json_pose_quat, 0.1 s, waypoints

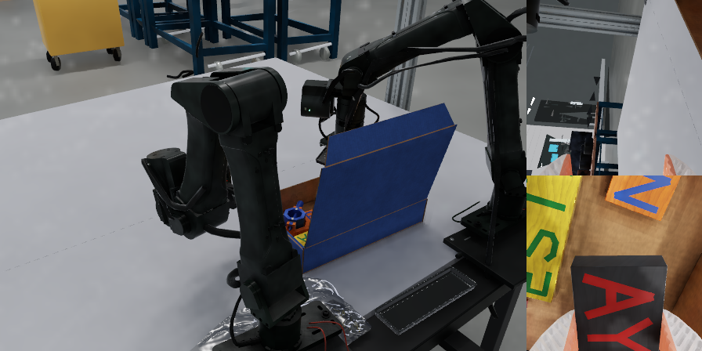R 243 -60 83, 0 -1 -100, 97 26 0, 40. L 300 171 146, 30 -95 -5, -13 1 -99, 47. Camera -404 589 625, 71 -48 -51, -56 -83 0
{"right": {"position": [0.243, -0.060, 0.083], "rotation": [0.001, 0.609, 0.793, -0.003], "gripper": 0.040}, "left": {"position": [0.300, 0.171, 0.146], "rotation": [0.062, -0.153, 0.709, -0.685], "gripper": 0.047}}

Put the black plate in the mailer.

{"right": {"position": [0.243, -0.062, 0.073], "rotation": [0.003, 0.611, 0.792, -0.006], "gripper": 0.029}, "left": {"rotation": [0.061, -0.153, 0.708, -0.686], "gripper": 0.046}}
